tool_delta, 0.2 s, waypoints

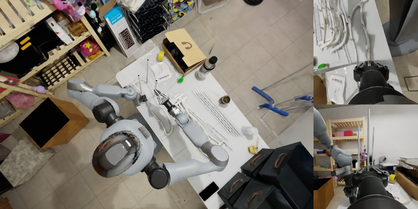R -13 1134 253, -65 0 76, 76 3 65, 10. L -92 1385 210, 36 93 -3, -86 33 -38, 14. Camera 1401, 0 99 13, 100 0 0

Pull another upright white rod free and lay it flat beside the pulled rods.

R555499501501503499490 L498507503498500499486
